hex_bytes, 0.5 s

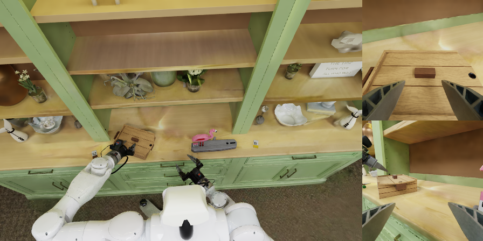R -17 1205 486, -63 0 78, 78 0 63, 87. L -338 1160 584, 26 57 77, 95 1 -33, 57. Camera 1265, -2 84 54, 100 2 0

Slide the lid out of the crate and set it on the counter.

80080080080080080000080680F8DA800800800532
